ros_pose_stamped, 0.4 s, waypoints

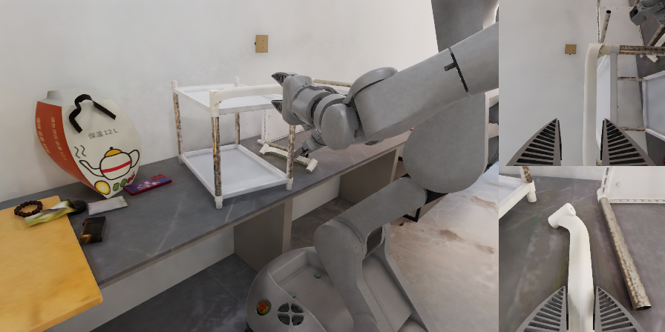R 531 -173 21, 71 -2 -71, 2 -100 5, 35. L 258 235 390, 92 -40 2, 1 -3 -100, 54. Camera -281 782 503, 70 -59 -39, -65 -76 0
right_pose: {position: {x: 0.5310, y: -0.1727, z: 0.0209}, orientation: {x: 0.923, y: 0.020, z: 0.383, w: 0.021}}
right_gripper: {position: 0.0345}
left_pose: {position: {x: 0.2580, y: 0.2346, z: 0.3904}, orientation: {x: -0.389, y: 0.582, z: -0.602, w: 0.384}}
left_gripper: {position: 0.0543}

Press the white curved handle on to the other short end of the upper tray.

right_pose: {position: {x: 0.5244, y: -0.1898, z: 0.1763}, orientation: {x: 0.888, y: 0.134, z: 0.420, w: 0.130}}
right_gripper: {position: 0.0000}
left_pose: {position: {x: 0.2577, y: 0.2343, z: 0.3905}, orientation: {x: -0.389, y: 0.582, z: -0.602, w: 0.384}}
left_gripper: {position: 0.0551}
